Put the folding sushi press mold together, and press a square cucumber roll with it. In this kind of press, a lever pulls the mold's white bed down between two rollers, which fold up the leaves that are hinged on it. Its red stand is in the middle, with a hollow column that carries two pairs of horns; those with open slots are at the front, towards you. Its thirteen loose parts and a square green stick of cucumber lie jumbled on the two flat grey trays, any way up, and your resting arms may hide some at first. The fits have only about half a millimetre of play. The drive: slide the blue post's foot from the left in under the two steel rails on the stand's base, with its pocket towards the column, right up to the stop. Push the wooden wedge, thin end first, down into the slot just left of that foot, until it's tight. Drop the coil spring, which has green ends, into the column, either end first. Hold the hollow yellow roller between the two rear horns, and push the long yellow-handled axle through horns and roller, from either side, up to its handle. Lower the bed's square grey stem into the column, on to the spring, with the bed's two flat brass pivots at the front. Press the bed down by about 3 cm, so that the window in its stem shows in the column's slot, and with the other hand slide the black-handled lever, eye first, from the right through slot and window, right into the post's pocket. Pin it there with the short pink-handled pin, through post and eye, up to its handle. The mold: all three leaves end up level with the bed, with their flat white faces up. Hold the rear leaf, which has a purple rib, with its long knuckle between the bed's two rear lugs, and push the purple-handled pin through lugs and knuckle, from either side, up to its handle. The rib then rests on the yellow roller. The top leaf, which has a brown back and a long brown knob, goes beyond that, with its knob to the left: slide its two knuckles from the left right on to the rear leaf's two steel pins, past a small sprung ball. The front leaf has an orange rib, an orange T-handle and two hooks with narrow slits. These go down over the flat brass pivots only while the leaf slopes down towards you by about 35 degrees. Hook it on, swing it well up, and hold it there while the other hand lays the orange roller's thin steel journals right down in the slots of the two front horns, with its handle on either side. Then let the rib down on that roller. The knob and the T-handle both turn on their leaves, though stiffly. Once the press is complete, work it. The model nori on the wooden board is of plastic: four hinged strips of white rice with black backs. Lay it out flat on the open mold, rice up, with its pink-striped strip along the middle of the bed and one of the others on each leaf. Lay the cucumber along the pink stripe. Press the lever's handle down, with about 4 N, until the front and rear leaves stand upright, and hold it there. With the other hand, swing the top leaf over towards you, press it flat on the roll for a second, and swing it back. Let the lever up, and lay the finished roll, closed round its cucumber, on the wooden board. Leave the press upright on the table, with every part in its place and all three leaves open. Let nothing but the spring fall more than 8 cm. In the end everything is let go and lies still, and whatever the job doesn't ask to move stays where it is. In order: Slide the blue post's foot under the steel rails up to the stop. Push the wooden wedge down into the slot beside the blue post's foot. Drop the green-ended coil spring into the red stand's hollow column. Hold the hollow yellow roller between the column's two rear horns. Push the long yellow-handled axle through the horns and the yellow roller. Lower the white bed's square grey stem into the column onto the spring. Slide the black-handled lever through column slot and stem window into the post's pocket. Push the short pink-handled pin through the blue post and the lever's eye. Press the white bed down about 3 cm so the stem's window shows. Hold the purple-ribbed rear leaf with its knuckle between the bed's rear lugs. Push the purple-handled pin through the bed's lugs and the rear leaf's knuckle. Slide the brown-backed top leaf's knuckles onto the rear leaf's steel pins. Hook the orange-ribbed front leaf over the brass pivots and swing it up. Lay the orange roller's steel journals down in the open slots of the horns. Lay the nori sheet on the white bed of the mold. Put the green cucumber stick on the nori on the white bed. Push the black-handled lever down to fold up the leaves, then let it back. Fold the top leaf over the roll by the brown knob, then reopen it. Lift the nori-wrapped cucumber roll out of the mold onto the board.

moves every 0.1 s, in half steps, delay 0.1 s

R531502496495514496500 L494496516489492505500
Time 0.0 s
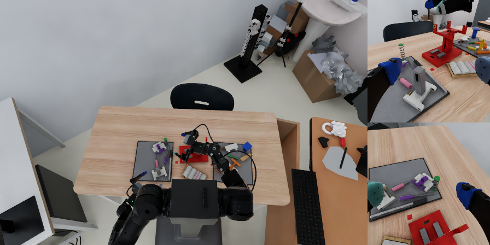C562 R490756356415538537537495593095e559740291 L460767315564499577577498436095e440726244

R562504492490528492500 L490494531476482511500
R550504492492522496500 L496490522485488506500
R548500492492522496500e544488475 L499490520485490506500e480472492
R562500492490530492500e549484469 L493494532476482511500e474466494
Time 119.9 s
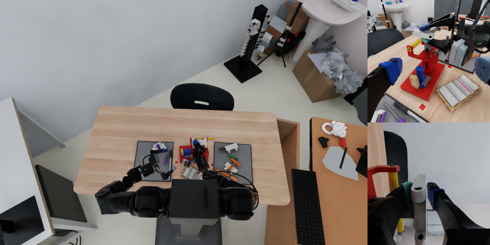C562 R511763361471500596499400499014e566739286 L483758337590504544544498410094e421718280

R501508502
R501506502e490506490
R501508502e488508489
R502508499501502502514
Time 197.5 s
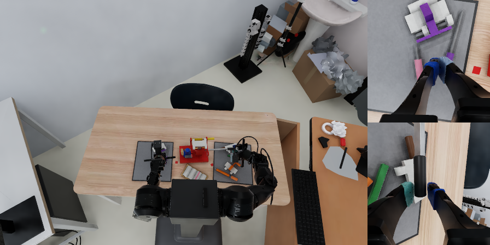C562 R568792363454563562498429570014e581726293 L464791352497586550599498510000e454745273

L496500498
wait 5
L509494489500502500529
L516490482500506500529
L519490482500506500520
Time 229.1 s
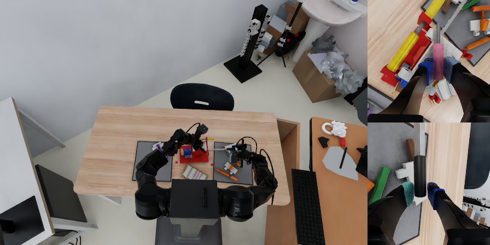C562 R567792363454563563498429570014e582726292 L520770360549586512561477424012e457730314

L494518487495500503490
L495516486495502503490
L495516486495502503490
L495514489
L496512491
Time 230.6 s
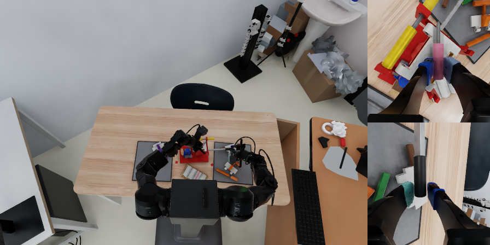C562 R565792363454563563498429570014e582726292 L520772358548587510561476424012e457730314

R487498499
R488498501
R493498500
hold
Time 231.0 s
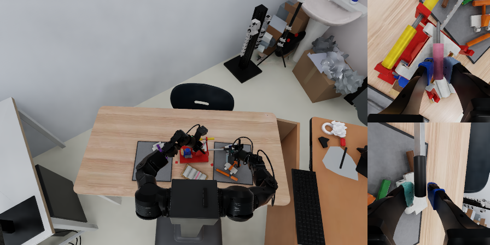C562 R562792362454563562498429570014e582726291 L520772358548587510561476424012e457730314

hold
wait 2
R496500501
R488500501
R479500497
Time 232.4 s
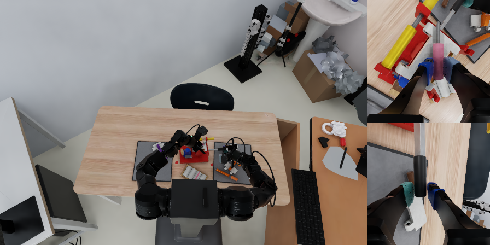C562 R554792362454563563498429570014e582727290 L520772358548587510561476424012e457730314

R477502499
R477502499
R478502496
R483502497
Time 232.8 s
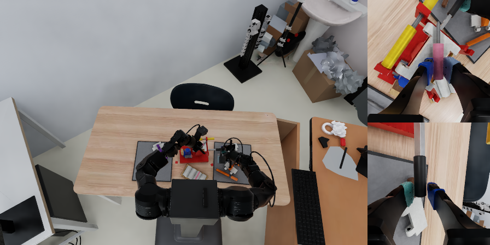C562 R551792362455563563498429570014e581728289 L520772358548587510561476424012e457730314

R489502498
R492502498
R493502497
R494502499
R494502499
R494502499
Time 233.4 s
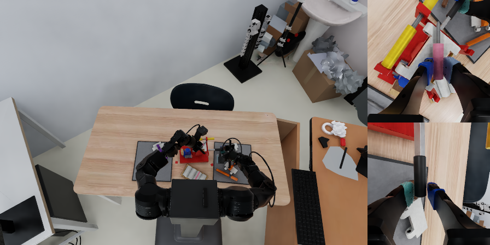C562 R550792362454563563498428570014e581728289 L520772358548587510561476424012e457730314

hold
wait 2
R495498503502498499490
R492494506
R488498501
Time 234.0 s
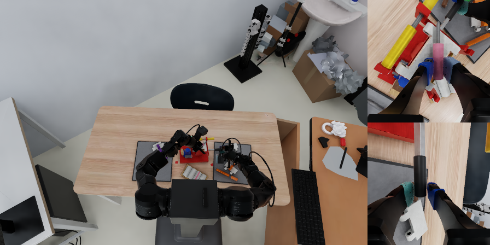C562 R549792362454563563498428570014e581728289 L520772358548587510561476424012e457730314

R486500497
R489502498
R491502497
R491502497
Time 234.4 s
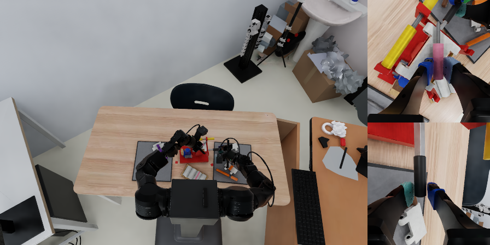C562 R547792362454562563498428570014e581728289 L520772358548587510561476424012e457730314

R492500498
R494500499
hold
hold
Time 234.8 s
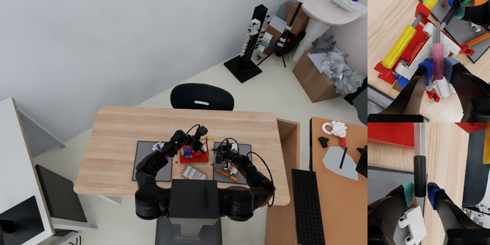C562 R546792362454562563498428569014e580729289 L520772358548587510561476424012e457730314

R494500499
R492500498
R486500497
R484500499
R487500499
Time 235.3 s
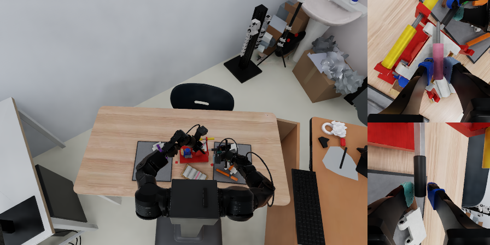C562 R545792362454562563498428569014e580729289 L520772358547587510561476424012e457730314

R490500500
R489500498
R492500498
R494500499
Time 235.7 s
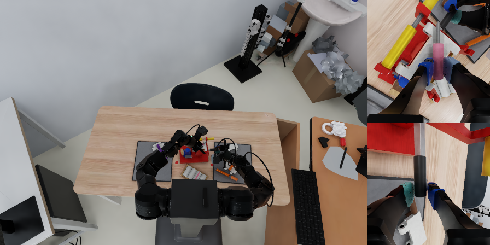C562 R543792362454562563498428569014e580729289 L520772358547587510561476424012e457730314

R496500501
R496500501
hold
R497500499
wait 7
L500478500
L499456503
L483448500501490494490
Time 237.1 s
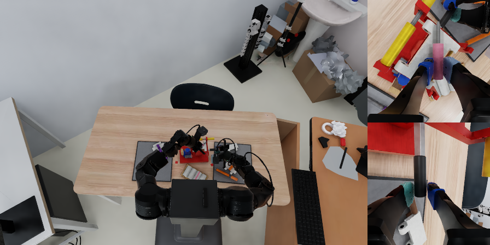C562 R543792362454562563498428569014e580729289 L519771357546588509561476424012e456730313

L467454494501480487490
L458472488503472479490
L453490481500468476490
L453502481499468477490
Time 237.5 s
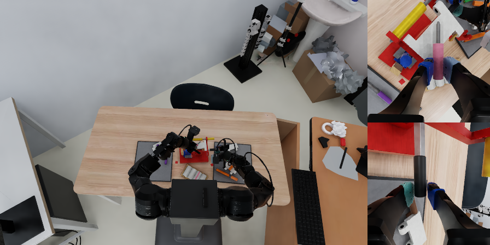C562 R543792362454562563498428569014e580729289 L510767354550586514570470436012e448731307

L458502485500466476490
L467506484500466476490
L472512483501466477490
L482516484501466477490
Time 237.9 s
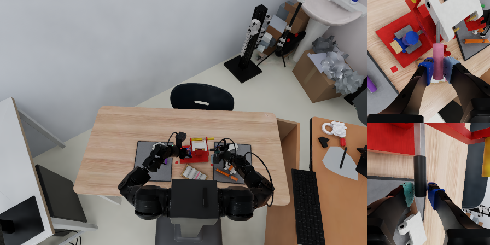C562 R543792362454562563498428569014e580729289 L501771349557579524578457455012e439734293

L489520483499466477490
L499528484499464477490
L503534486499464477490
L513538484499464477490
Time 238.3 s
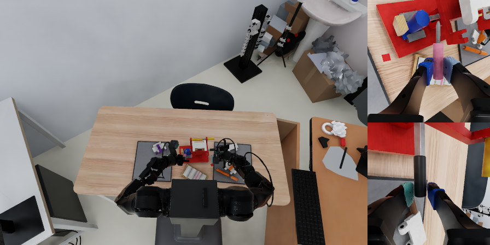C562 R543792362454562563498428569014e580729289 L498779343560572535580445476012e437737280

L514540488499466481490
L512522497501478487490
L509516503502482489490
L512512507504480488490
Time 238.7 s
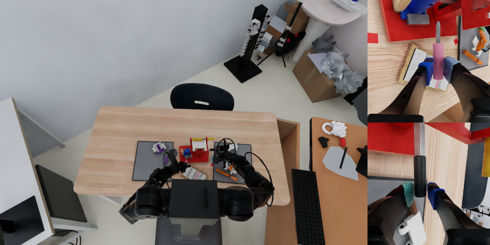C562 R543792362454562563498428569014e580729289 L501787338560567544577436492012e442740272

L513516501500482490490
L509510506502484492490
L507504510504486492490
L504498517504490495490
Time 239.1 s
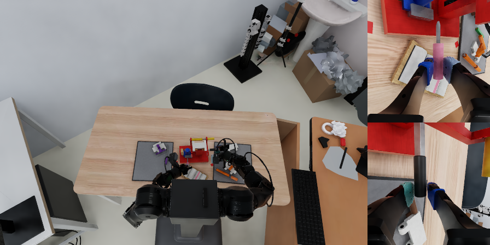C562 R543792362454562563498428569014e580729289 L503792336559564549574432500012e445741269

L502494528504494495490
L501490533507494495490
L500488539507494495490
L502484538507494495490
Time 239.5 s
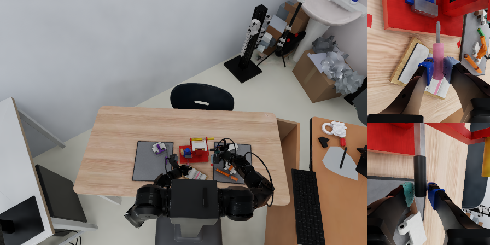C562 R543792362454562563498428569014e580729289 L504794336559564549572431503012e447742268

L499484534508494497490
L500484524506496498490
L499484523506496498490
L500482524508496497490
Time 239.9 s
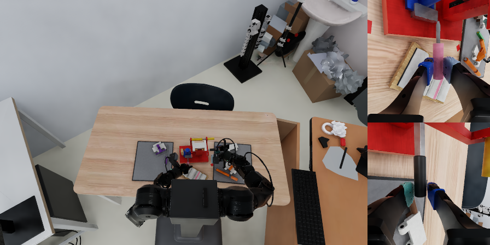C562 R543792362454562563498428569014e580729289 L504794338559564549572431503012e448743269

L500484524508496497490
L500484524506496498490
L500488517505496497490
L501492509
L499496503
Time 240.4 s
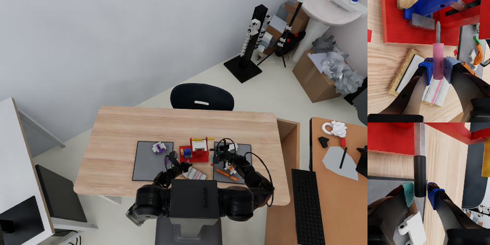C562 R543792362454562563498428569014e580729289 L504793341559562552571430503012e448743270

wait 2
L501500504501500502490
L501500509501502504490
L503498512
L503498512
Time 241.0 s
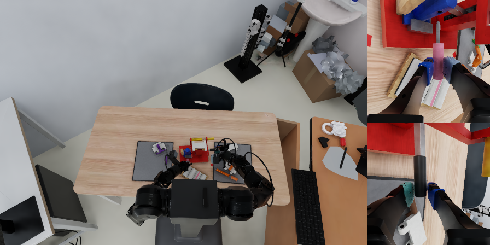C562 R543792362454562563498428569014e580729289 L504792342559562553571430502012e448743271

L503500505
hold
hold
hold
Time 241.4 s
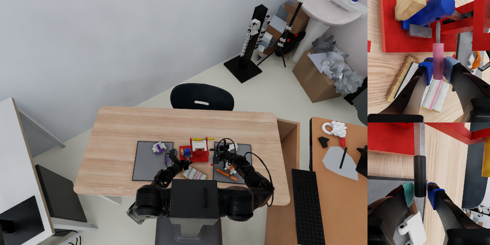C562 R543792362454562563498428569014e580729289 L504791344558562553572430502012e449743272

L503502501
hold
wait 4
L500500507
L499500513
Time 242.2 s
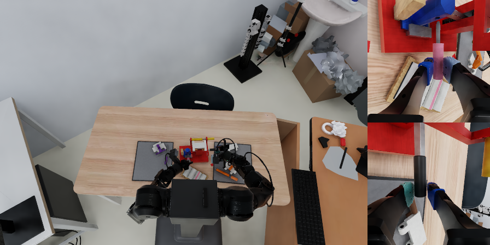C562 R543792362454562563498428569014e580729289 L504792344558562552572431502012e449743272

L498498511
L497498509
L499498513
L499498513
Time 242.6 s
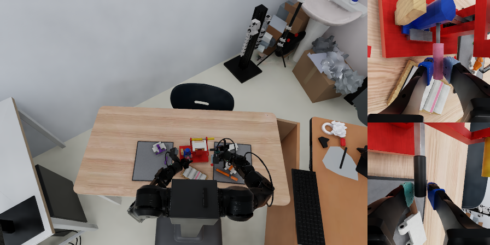C562 R543792362454562563498428569014e580729289 L504792345558563552573431502012e449743274

L500500514
L501500512
L500500507
hold
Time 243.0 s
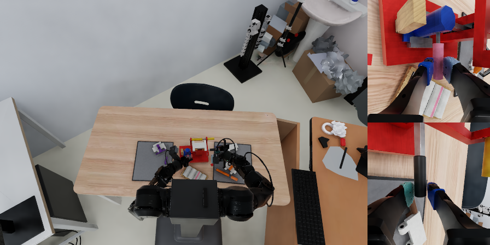C562 R543792362454562563498428569014e580729289 L504792348558563552573431501012e450744276

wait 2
L500500507500500500490
L500502510501500504490
L499500513
L500498514
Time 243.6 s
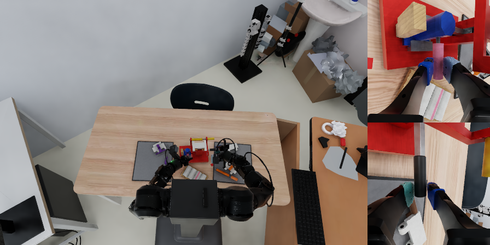C562 R543792362454562563498428569014e580729289 L504792349557563552573432502012e450744277

L501498509501500497490
hold
hold
hold
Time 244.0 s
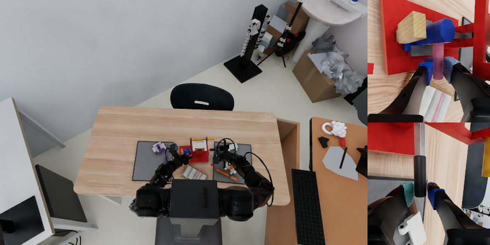C562 R543792362454562563498428569014e580729289 L504792351557563552574432501012e450744278

hold
R502492499500500493490 L498500501497498499490
R503482498501500487490 L499500503
R503474501502500482490 L501500504
R501472502501500484490 L501498504
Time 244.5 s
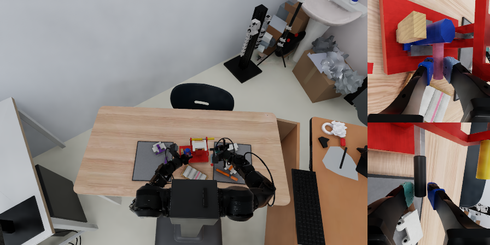C562 R543790362458565563494428569015e581728289 L504792351557563552573432502012e450744278

R502476503501500487490 L502498506
R501480502502498489490 L501498504
R501480502502500489490 L499498506
R500482500502500489490 L499498506
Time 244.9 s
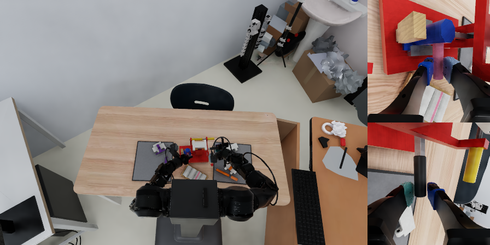C562 R543786362464568564487429569014e583727288 L504792351558564552573432502012e451744278

R500486500502500492490 L501498504
R501486502502500492490 L501500504
R501484502500500490490 L501498504
R501488502500500493490 L501498504
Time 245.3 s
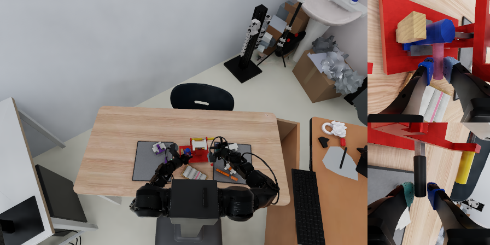C562 R543784362469570564482430569014e583726288 L504792351558564551573432502012e451744279

R503494501 L499498506
R503496501 L499498506
R503496501 L501498504
R503498498 L501498504
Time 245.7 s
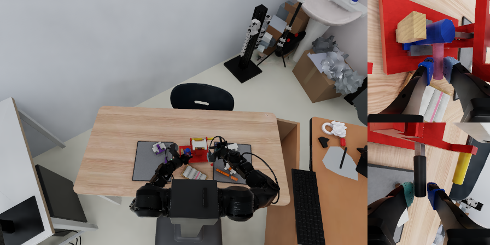C562 R543783362470571564480430569014e584726289 L504792351558564551573432502012e451744279

L501498504
L499498506
R504498502 L499498506
L501498504
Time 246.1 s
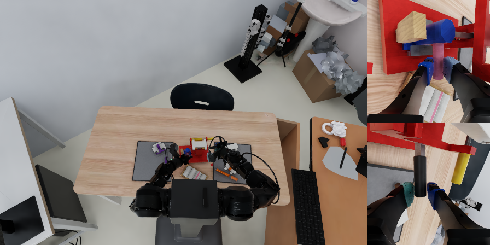C562 R542782362470571564480430569014e584725289 L504792351558564551573432502012e451744279

L501498504
L501498504
L501498504
L499498506
L499498506
R502500499500500500514 L499500503
R500500500500500500512 L500500500
R503500501502500499509 L500500500500500500514
R509500506 L500500500500500500512
R508500504 L500500500500500500509
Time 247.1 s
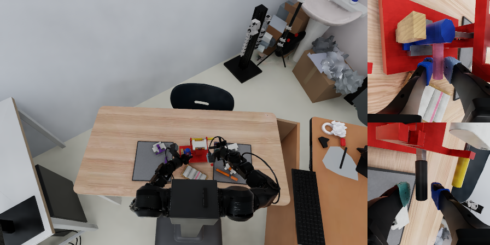C562 R541782361468571563480430569025e584725288 L504792351558564551573432502018e451744279

R507500503
R504500502
R504500502
hold
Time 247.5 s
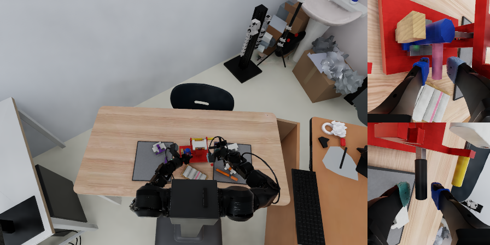C562 R542782361468571563480430569025e584725288 L504792351558564551573432503023e450744278

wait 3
R509486489 L486488490
R517472476499502498500 L475478481
R510458469492508506500 L460476481501494509500
R495452467486510515500 L453482484500490517500
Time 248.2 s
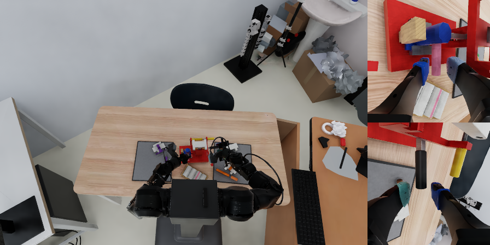C562 R544779359470572563482431570025e586723286 L500789350556564553574433503023e448743277

R482448481483512521500 L452490501504486524500
R480454489480516524500 L451500514505484528500
R476456493479518526500 L455508516503482529507
R474458494479516526500 L458508519503482529507
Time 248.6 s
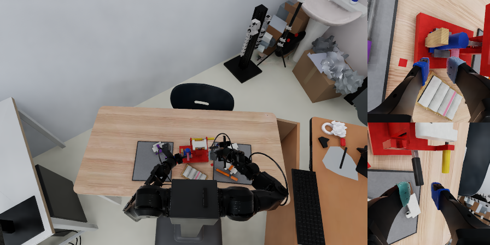C562 R542770355466575556500440580025e589720284 L490788351538572559584447511024e445742275

R473458492478516525500e506484515 L456508520503482529500
R474458494478516525500e508480519 L455508523503480529500e527512504
R479458495479516522500 L451512521503480529500e533514502
R480462492477516523500 L453512520502480528500
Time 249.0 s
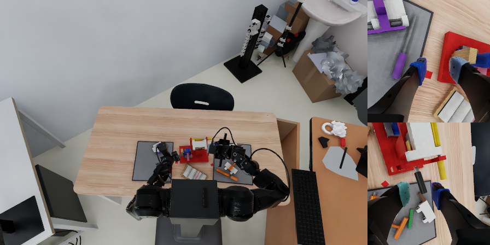C562 R537763353459578547522458588025e590719286 L480790355513576564591466522029e448743276

R478458496480516524500 L450514519500480529500
R477456499481518525500 L454508524503480529500
R477458499483518524500e503486512 L459510521502482528500e559516501
R478464496483514521500e506484513 L461512514500482522500
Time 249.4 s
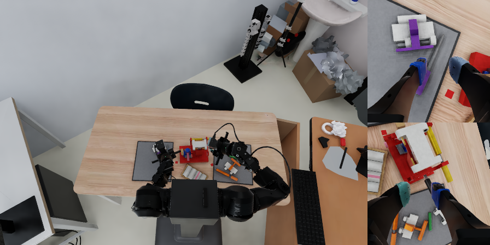C562 R533756352451577540540478589025e590718288 L470791360487574566593485534029e454745278

R487474495486508512500 L470510509500486517500
R492482496490506510500 L476510511499490513500
R491484497492506510500 L485510513500494507500
R493486497495506506500 L485510513502496506500e528502505
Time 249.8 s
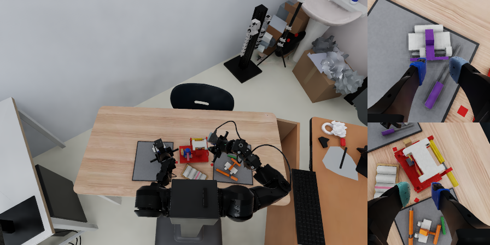C562 R530752351446576536548492587025e590716289 L465794362474572564591495542029e461746279

R493484497496504505500 L487508509501496504500e531504503
R492484498497502507500 L490510507499496503500
R493486500497504507500 L488508508501496504500
R494488499495504506500 L490506510
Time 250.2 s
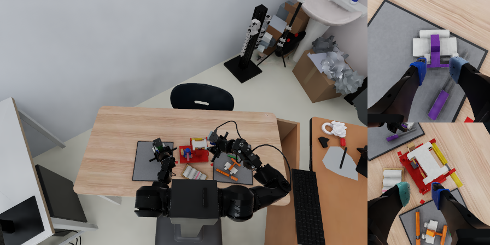C562 R529750350444575535551498586025e590716290 L462795364470571564590498544029e465747280

R494488499496502505500 L493506507499498503500
R497490502 L495502503e514500503
R498494501 Le513500498
R498496501
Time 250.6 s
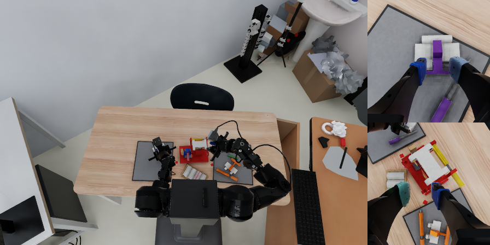C562 R529749350443575534553501585025e590716290 L461796366468570564589500545029e466747282

R497496499
R497496499
hold
hold
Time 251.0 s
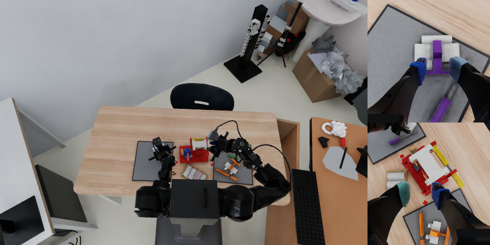C562 R528749350443575535553501585025e590716290 L461796366468570564589500545029e467747282

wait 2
L495516511
L492530520
L489528522
L490520521
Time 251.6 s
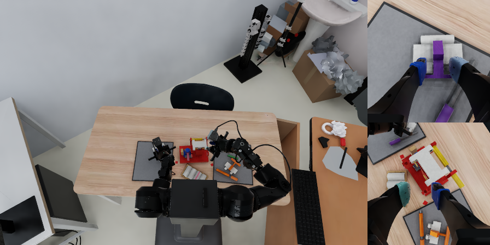C562 R528748350443575535553501585025e590716290 L460799367468570564589500545029e468746285

L492516517
L495514513
L496506508499498498470
L498504501499498498470
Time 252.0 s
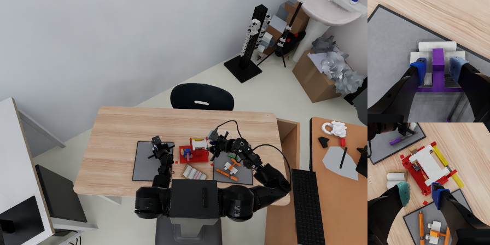C562 R528748350443575535553501585025e590716290 L458802371467570564589500545023e468746289

L499488498500500500484
L498474497498500501487
L496448501501500502487
L496436501502500503487
